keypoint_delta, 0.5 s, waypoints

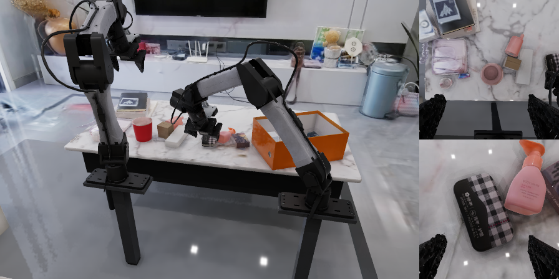R -15 556 1024, 21 85 47, 92 -2 -38, 91. L -291 297 1063, 8 90 43, 98 1 -20, 94. Camera 602, 0 49 87, 100 0 0

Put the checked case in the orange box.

R503526510498499499498501501 L500500500
